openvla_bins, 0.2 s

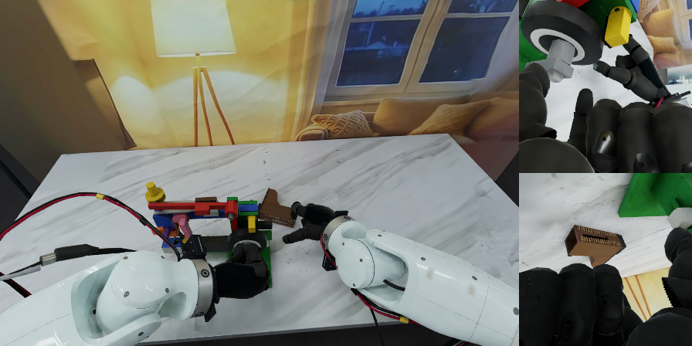R 90 142 690, -74 36 56, -27 61 -74, 58, tips -5 -107 212, 14 -174 211, -1 -111 118, 8 -116 107, 22 -114 97. L -24 171 563, -6 2 100, 100 -1 6, 39, tips -20 131 200, -8 169 194, -10 125 107, -2 127 93, 8 125 80. Camera 704, -2 -72 -70

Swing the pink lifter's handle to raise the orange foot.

130 121 149 130 140 117 169 128 128 128 128 128 128 128 128 128 128 128 128 128 128 128 121 133 125 122 131 111 126 127 127 128 127 129 129 128 128 128 128 128 128 128 128 128
